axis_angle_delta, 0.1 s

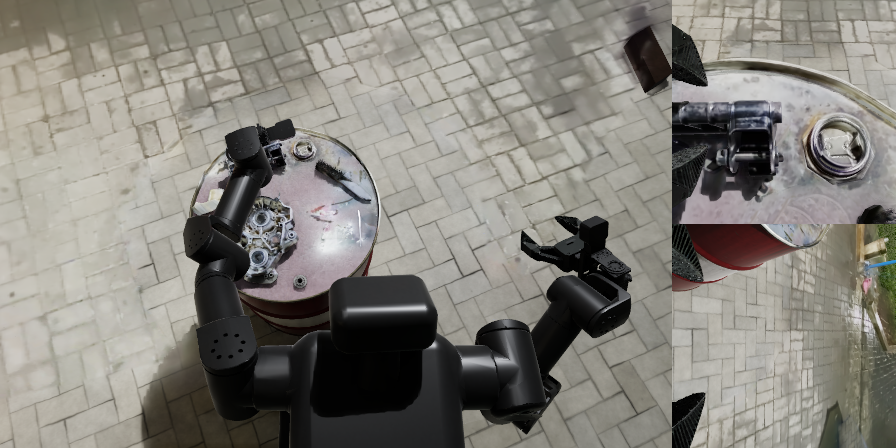R 376 -446 212, 76 30 -57, 37 -93 1, 95. L 675 297 60, 38 5 -92, -87 -33 -37, 55. Camera -19 53 1298, 34 0 -94, -1 -100 -1

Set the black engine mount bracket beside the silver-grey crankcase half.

left position: 0.1 0.0 0.1; rotation: 0.08 0.05 1.00 0.5; gripper: 1.4
